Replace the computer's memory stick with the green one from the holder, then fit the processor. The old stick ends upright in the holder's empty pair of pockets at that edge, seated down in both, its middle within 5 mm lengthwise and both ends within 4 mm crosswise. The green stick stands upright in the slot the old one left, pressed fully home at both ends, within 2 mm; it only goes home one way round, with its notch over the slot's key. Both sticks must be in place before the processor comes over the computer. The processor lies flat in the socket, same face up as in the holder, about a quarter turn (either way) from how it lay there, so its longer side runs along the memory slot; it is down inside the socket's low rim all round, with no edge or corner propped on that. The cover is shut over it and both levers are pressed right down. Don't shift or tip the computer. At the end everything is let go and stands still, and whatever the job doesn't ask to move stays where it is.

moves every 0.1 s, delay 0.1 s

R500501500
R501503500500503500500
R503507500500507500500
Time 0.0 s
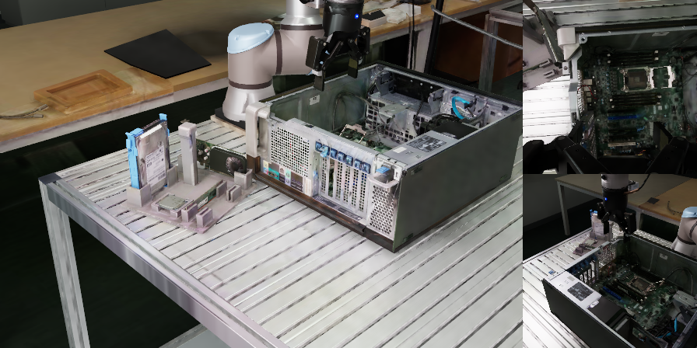C528 R538612558497600505578499562088

R504512499499512500500
R507516500499517501500
R508521500499521501500
R510525500498525501500
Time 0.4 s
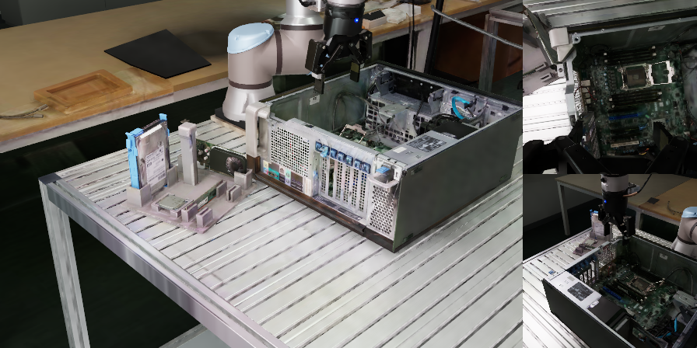C528 R539615558497600504584500555088

R511529501498529501500
R512532502498533501500
R513535503498536501500
R514537505498538501500
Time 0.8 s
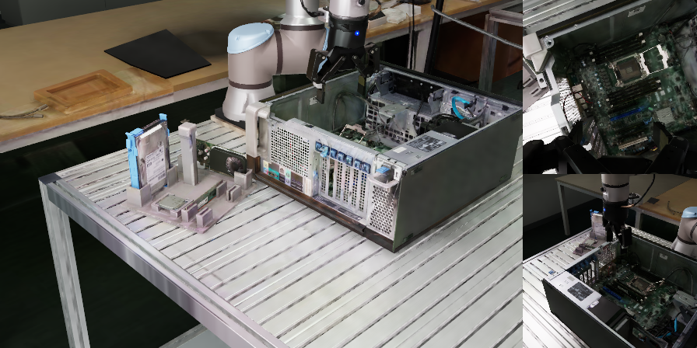C528 R541621558497600504594501534088

R515539506498540500500
R515540508498541500500
R515540509498542500500
R515539510498542500500
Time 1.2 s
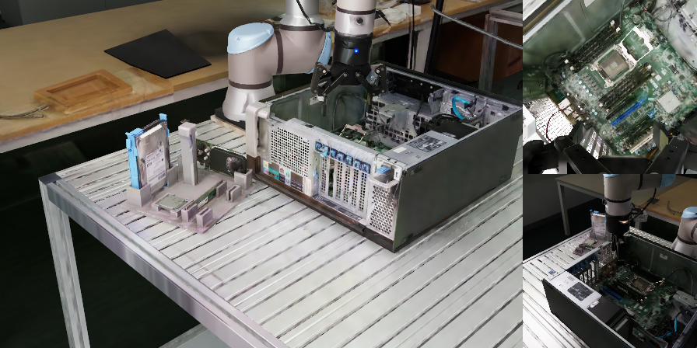C528 R545630559498600503600502502088

R515538512498542500500
R514537513498541500500
R513535513498539500500
R512533513498537499500
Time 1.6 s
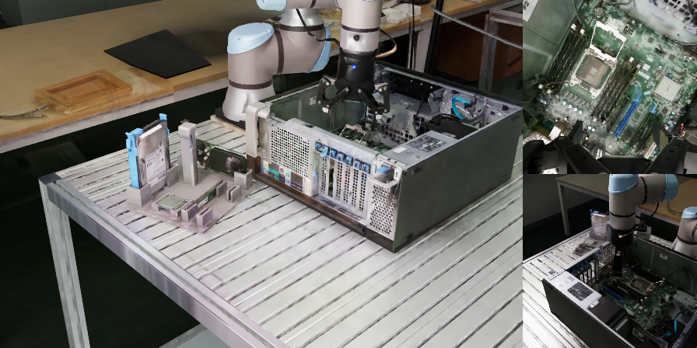C528 R548639562498600502594502467088

R511530513499535499500
R510527513499532499500
R509524512499528499500
R507520511499524499500
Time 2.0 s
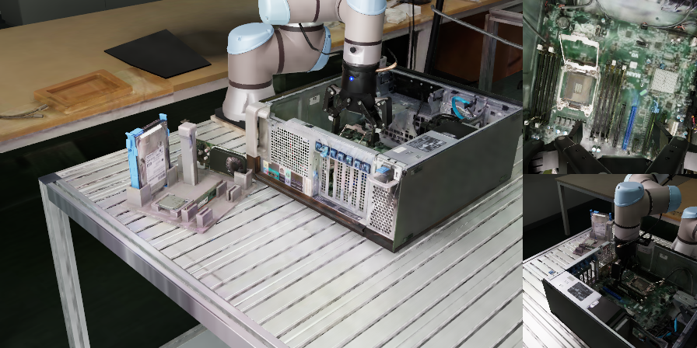C528 R551647565499600501580501441088

R506516509499519500500
R504512507500513500500
R503508505500508500500
R501505503500505500500
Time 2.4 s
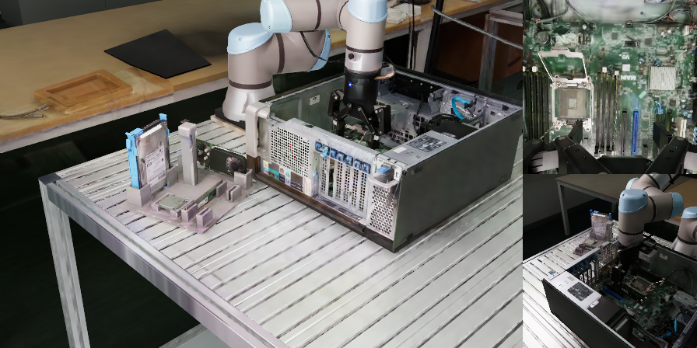C528 R552651567500600500569500428088

R501503501
R500501501
hold
hold
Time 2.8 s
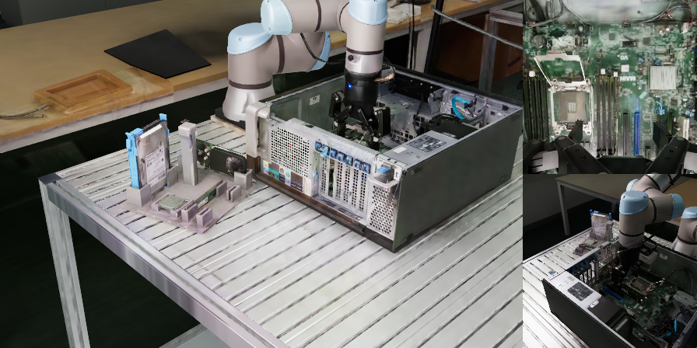C528 R552652567500600500567500425088

hold
hold
hold
R501503500500499500460
R501506500500499500460
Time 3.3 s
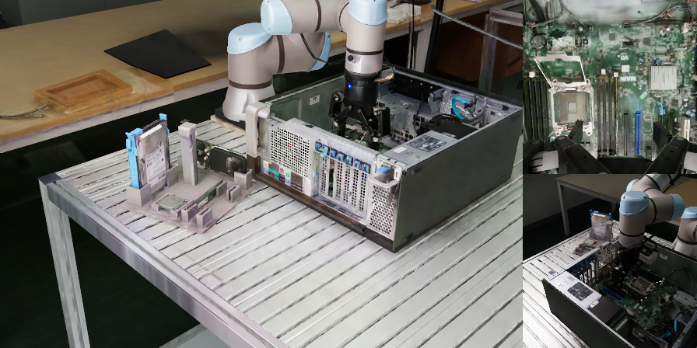C528 R552652568500600500566500425088

R501507500500499500460
R501510500
R500510500500500500460
R500510500500500500460
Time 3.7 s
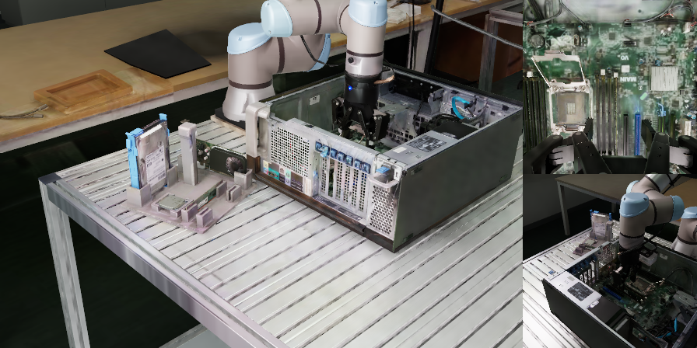C528 R553653567500600500567500426057

R500510500500500500466
R500510500500500500467
R500509500500500500472
R500508500500500500485
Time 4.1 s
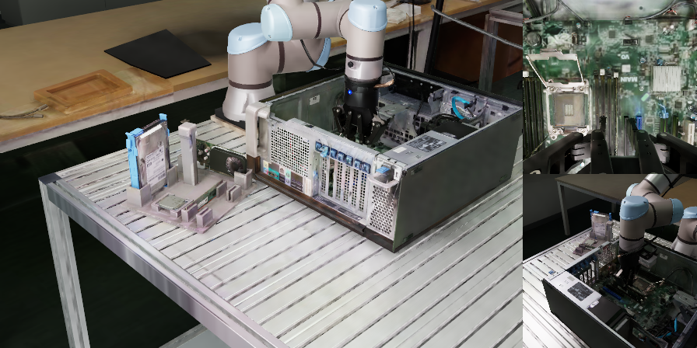C528 R553655567500600500567500426025

R500508500
R500507500
R500506500
R500506500
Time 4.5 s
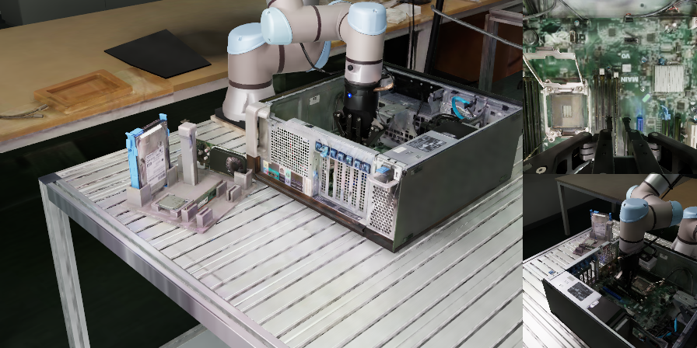C528 R553657567500600500567500426015

R500505500
R500505500
R500505500
R500505500
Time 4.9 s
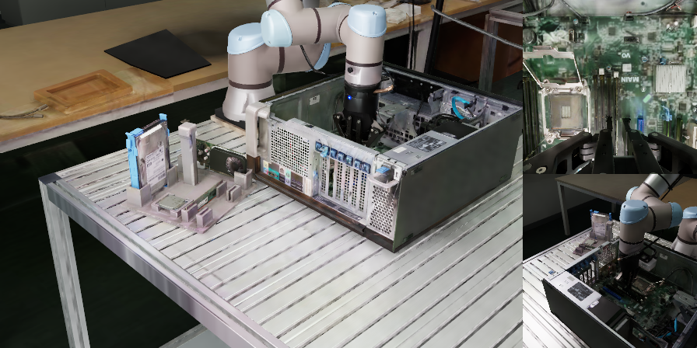C528 R553658567500600500567500426015

R500505500
R500505500
R500505500
R500505500
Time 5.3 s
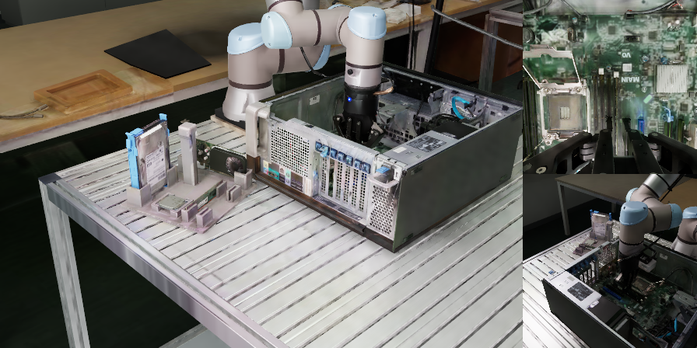C528 R553659567500600500567500426015

R500505500
R500504501500500500485
R500503501500500500485
R500502501500500500485
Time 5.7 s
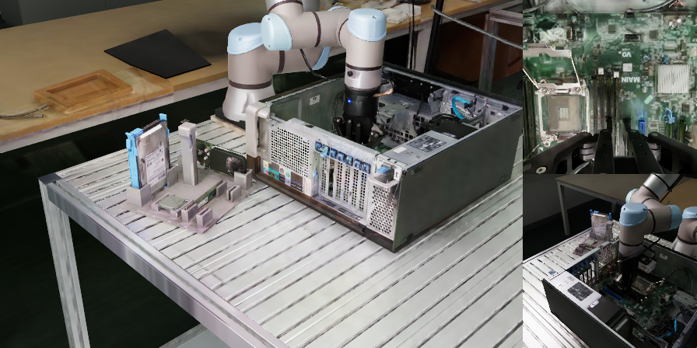C528 R553660567500600500567500426015

hold
R500501500501500500493
hold
hold
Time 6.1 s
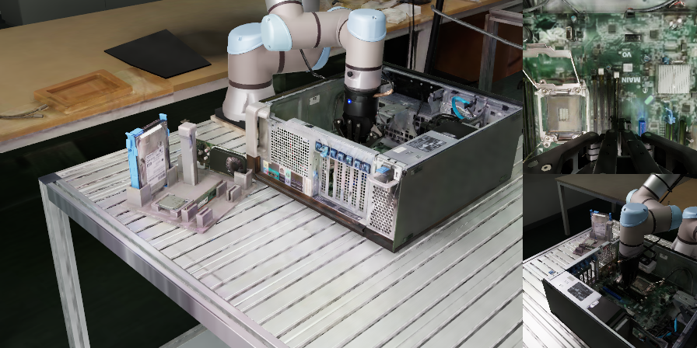C528 R553660567500600499567500426003

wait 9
R500499500
R500498500
R500496500
R500494500
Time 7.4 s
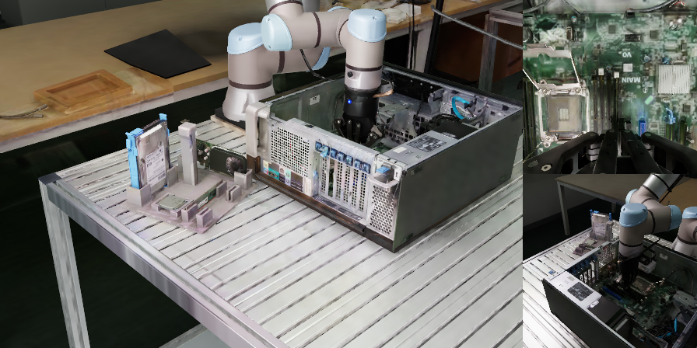C528 R553660567500600500567500426002

R500493500
R500492500
R500491500
R500492500
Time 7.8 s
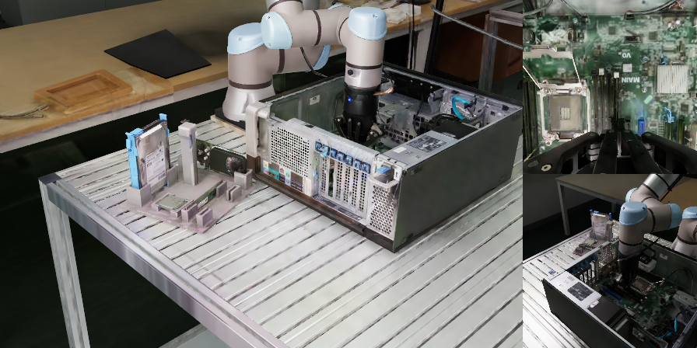C528 R553659567500600500567500426002

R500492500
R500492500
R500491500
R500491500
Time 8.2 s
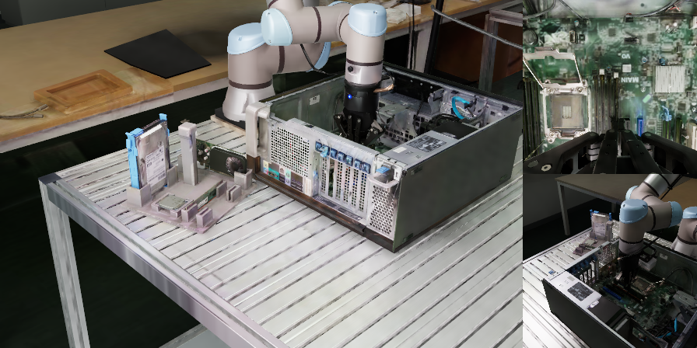C528 R553657568500600500567500426002

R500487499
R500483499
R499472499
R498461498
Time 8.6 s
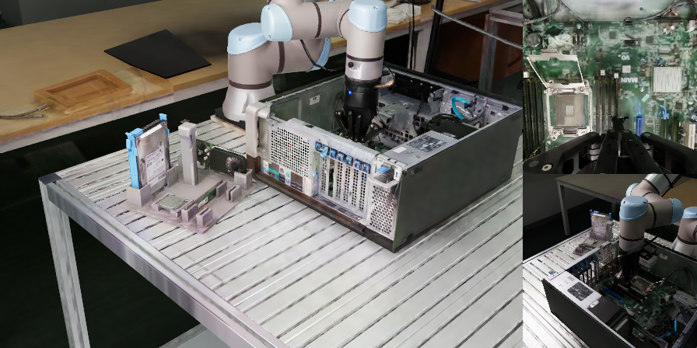C528 R553655568500600500567500426001

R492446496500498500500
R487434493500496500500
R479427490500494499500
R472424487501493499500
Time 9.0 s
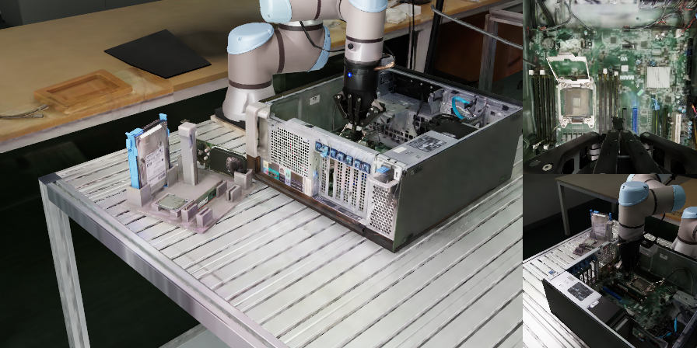C528 R551643567500600501568501427000

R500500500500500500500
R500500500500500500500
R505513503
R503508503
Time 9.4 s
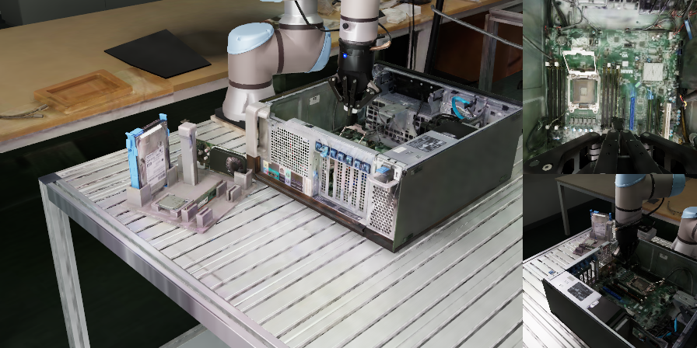C528 R549635565500600501570500429000

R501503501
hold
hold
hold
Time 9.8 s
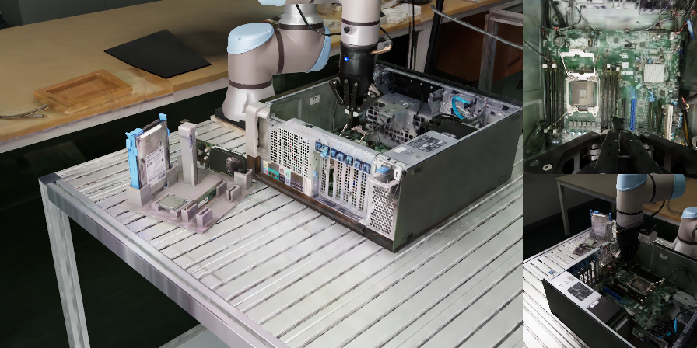C528 R549637566500600501570500428000

hold
R504513501500501500500
R511537504499503500500
R514549507499504500500
R512543507499504500500
R508531505
R504518504
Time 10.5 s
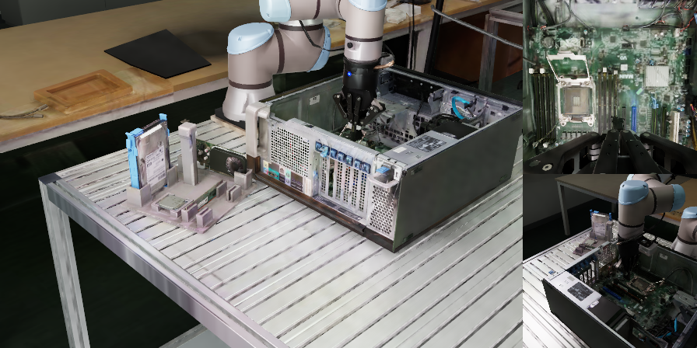C528 R552646567500600500568500426000

R502509502
R501504501
hold
hold
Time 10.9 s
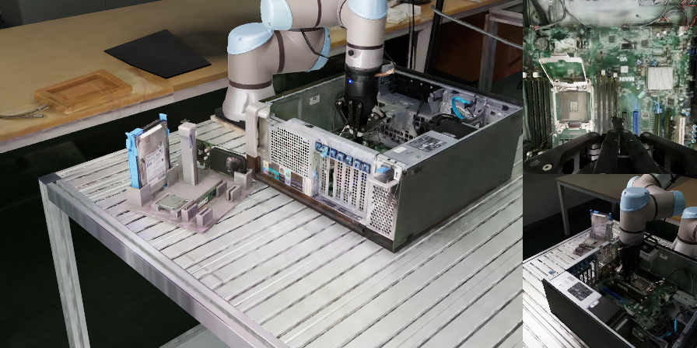C528 R553649568500600500567500426000

hold
hold
hold
R500502500500500500515
R500505500500500500515
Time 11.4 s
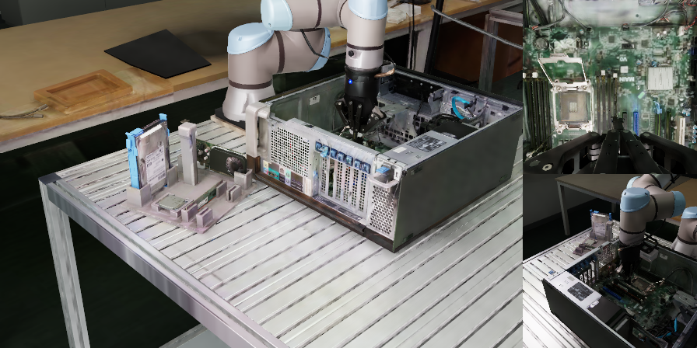C528 R553650568500600500567500425000

R500508500500500500515
R500510500500500500515
R500510500500500500507
R500510500
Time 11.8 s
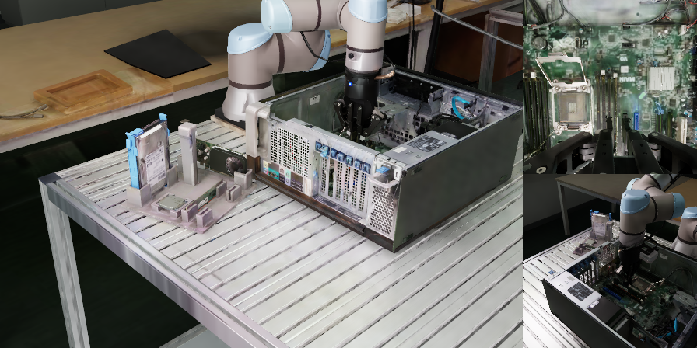C528 R553651568500600500567500425015

R500509500
R500508500
R500507500
R500507500
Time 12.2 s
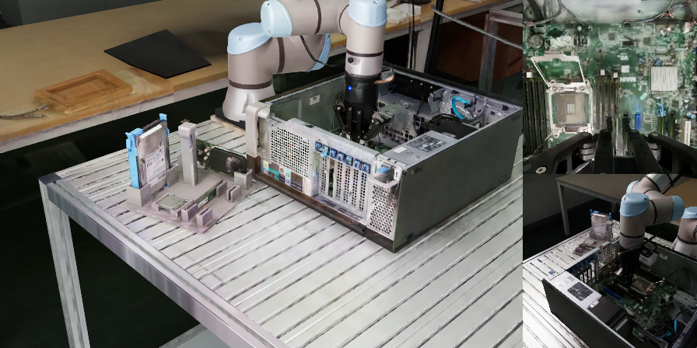C528 R553653568500600500567500425015

R500506500
R500506500
R500505500
R500505500
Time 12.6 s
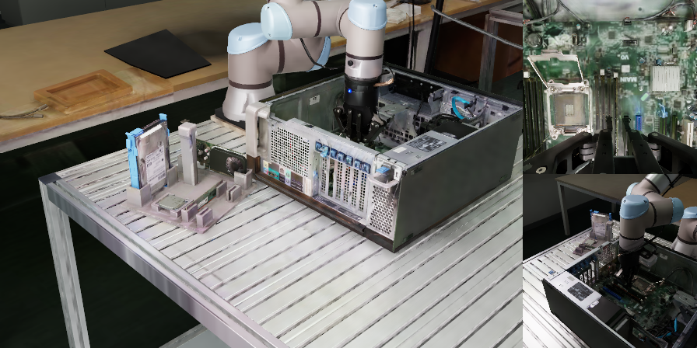C528 R553655568500600500567500425015

R500504500
R500504500
R500504500
R500504500
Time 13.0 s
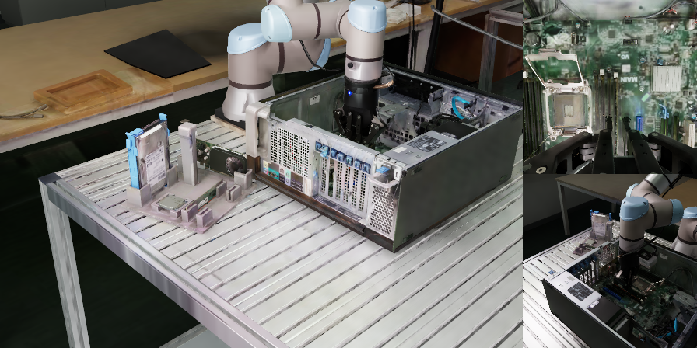C528 R553656567500600500567500425015

R500505500
R500505500
R500505500
R500504500
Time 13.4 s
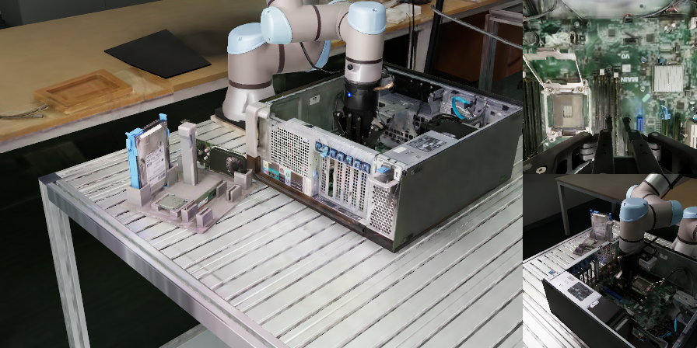C528 R553657567500600500567500425015

R500503500500500500485
R500502500500500500485
R500501500500500500485
hold
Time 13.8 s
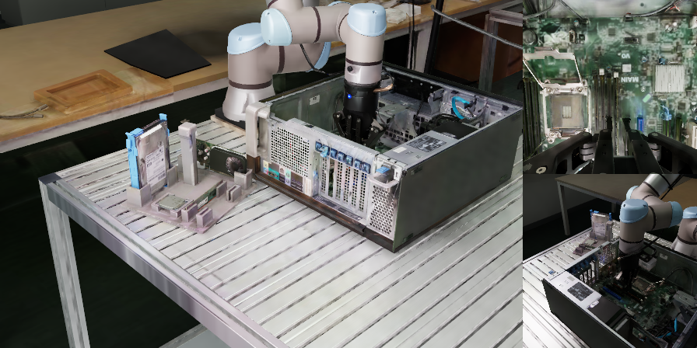C528 R553658567500600500567500425011

R500500500500500500493
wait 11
R500499500
hold
R500498499
R500497499
R500497499
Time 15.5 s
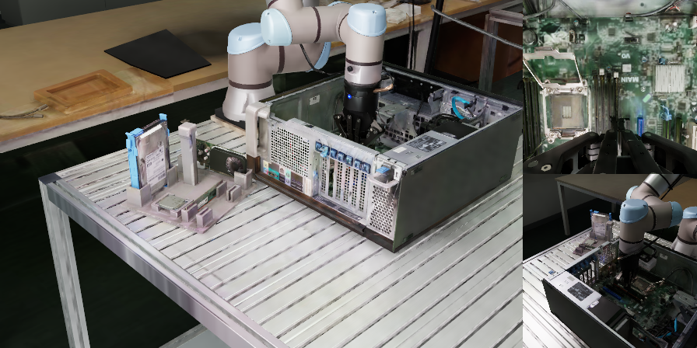C528 R553658567500600500567500425003

R500496499
R500496500
R500496500
R500496499
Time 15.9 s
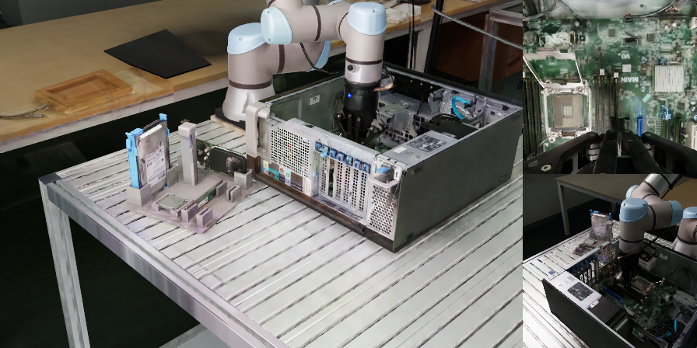C528 R553657568500600500567500425003

R500495499
R500496499
R500495499
R500495499
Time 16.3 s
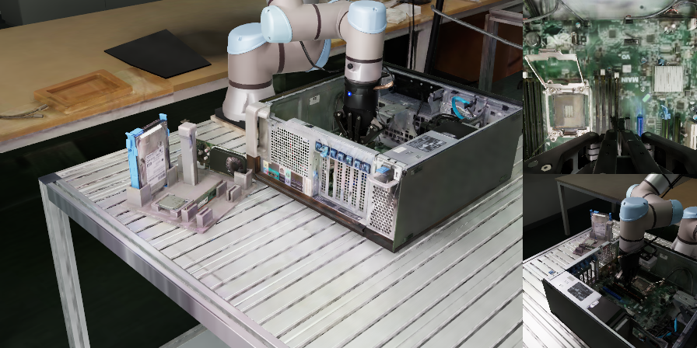C528 R553656568500600500567500425003

R501496499
R501497498
R501498498
R500498498
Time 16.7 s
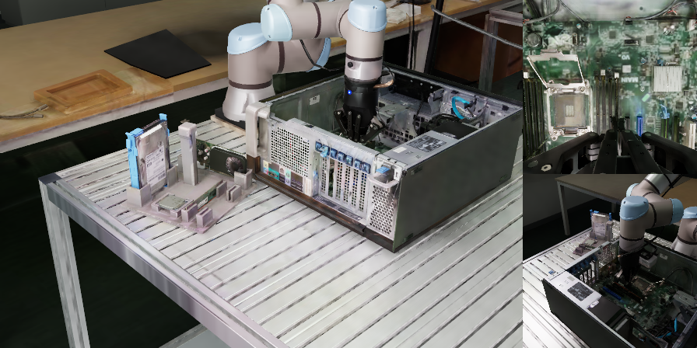C528 R553655568500600500567500425003

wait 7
R501497500
R501495500
R501488500
R501482500
R499471500
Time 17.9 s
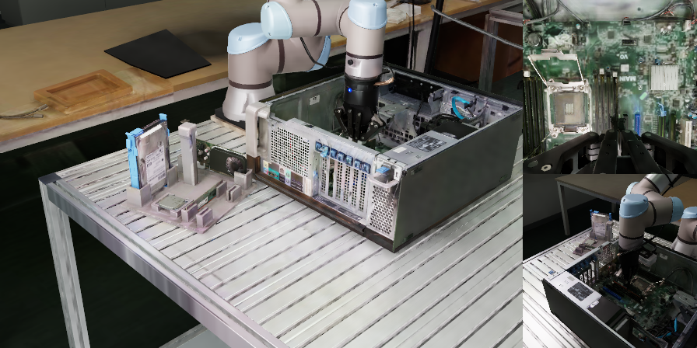C528 R553653567500600500567500425003

R498462500
R492450497500498500498
R486440494501495500498
R478434491501494500498
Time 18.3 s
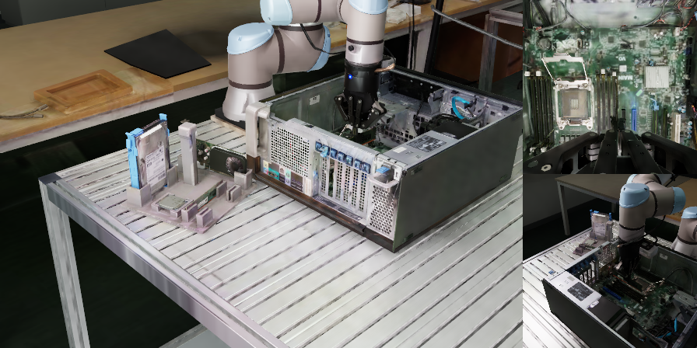C528 R552645567500600500567500426003

R472431488501492499498
R466431485502492499498
R461432483502492499498
R469449487501494499498
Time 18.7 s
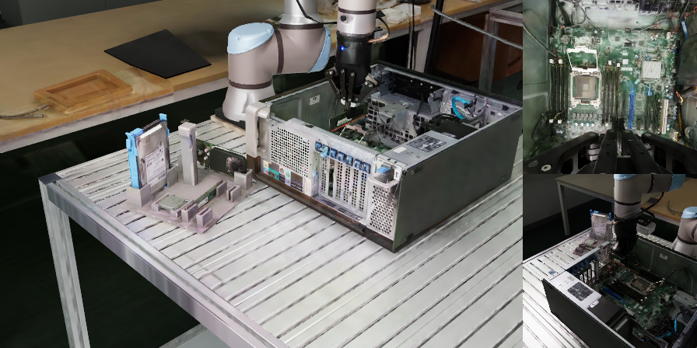C528 R546629564500600501571500430003

R478465492501496499498
R488480496
R494490498
R498496499
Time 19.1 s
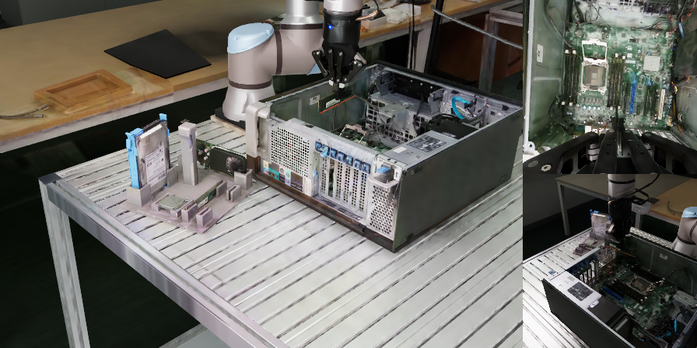C528 R540619561501600502574500433003

hold
hold
hold
hold
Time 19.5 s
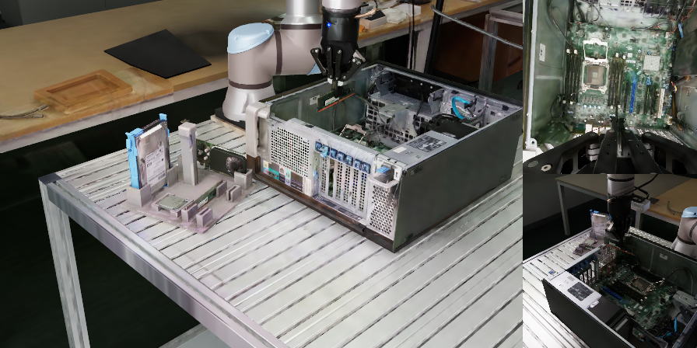C528 R539618561501600502574500433003

hold
R495501496500499500498
R480500485500497500498
R458500470501495500498
R433499456501493500498
R409500447502491500498
R392500445502490499498
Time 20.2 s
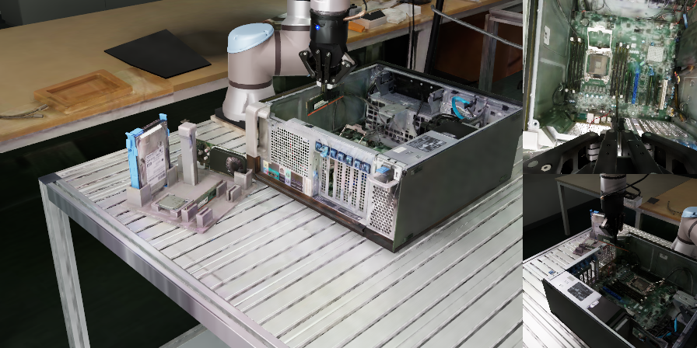C528 R531618555501600502577500436003

R385501450502489499498
R391501460501490498498
R412501472501492499498
R440501483501495499498
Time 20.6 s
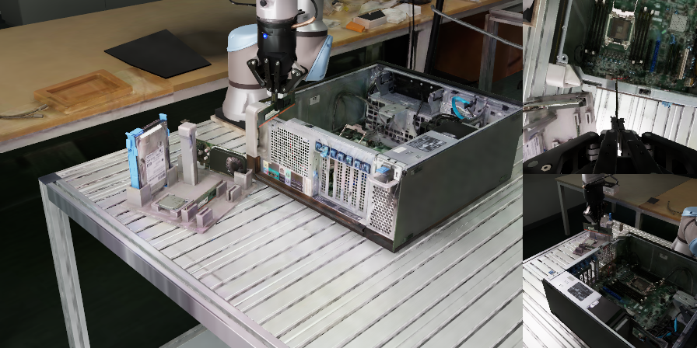C528 R505618543502600504582501443003

R464501491501497499498
R481501496
R491500498
R496500499
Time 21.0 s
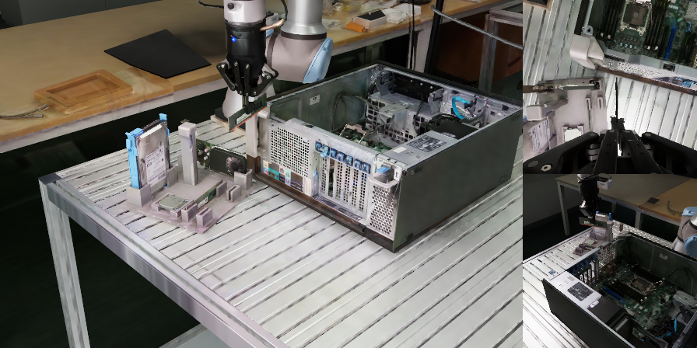C528 R493618540503600505584500445003

R498500499
hold
hold
hold
